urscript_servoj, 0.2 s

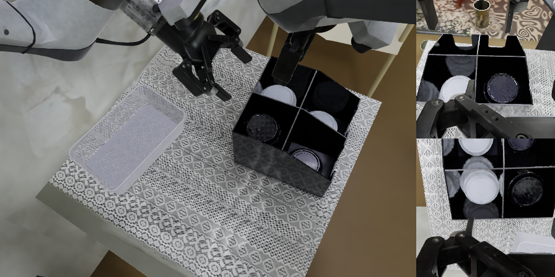R joints 9 -6 17 -131 9 131 -51, 458 -54 258, 4 13 -99, -94 34 1, 88. L joints -7 2 -5 -132 -56 114 -54, 430 30 240, -24 -72 -65, -96 29 2, 88. Camera 72 -9 713, 45 14 -88, 15 -99 -8
servoj([0.1618, -0.1108, 0.2974, -2.2936, 0.1647, 2.2898, -0.8828]) # right
rq_move(0) # right
servoj([-0.1305, 0.0347, -0.0945, -2.2991, -0.9773, 1.9966, -0.9439]) # left
rq_move(0) # left

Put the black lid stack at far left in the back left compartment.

halt
